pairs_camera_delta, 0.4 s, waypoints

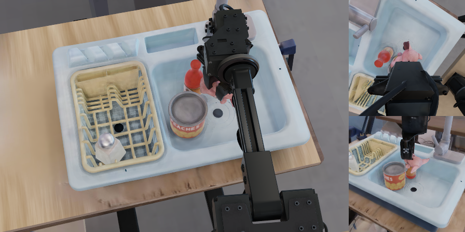R 67 -48 788, 0 43 90, 64 69 -33, 15. Camera 845, 0 -43 -90

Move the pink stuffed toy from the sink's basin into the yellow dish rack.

position x=-133 y=+20 z=-23 rotation rx=+0.2 ry=-4.6 rz=-9.4 grip=-15
